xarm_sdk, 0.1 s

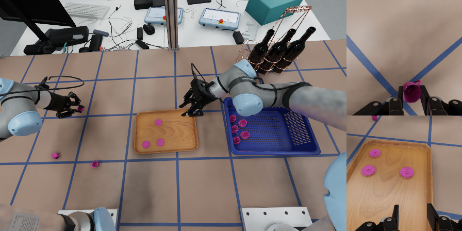R 527 -37 78, -14 71 -69, 98 20 0, 43. L 574 494 50, 24 -17 -95, 78 -55 30, 28. Camera 225 -13 697, 41 3 -91, -2 -100 -5
right.set_servo_cartesian([526.7, -36.6, 77.5, 180.0, -46.5, 101.5])
right.set_gripper_position(420)
left.set_servo_cartesian([574.4, 494.1, 50.4, 162.7, 0.0, 54.8])
left.set_gripper_position(269)

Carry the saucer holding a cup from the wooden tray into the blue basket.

right.set_servo_cartesian([506.1, 67.6, 40.1, 180.2, -47.4, 105.3])
right.set_gripper_position(423)
left.set_servo_cartesian([574.4, 494.1, 50.6, 162.6, -0.1, 54.8])
left.set_gripper_position(189)
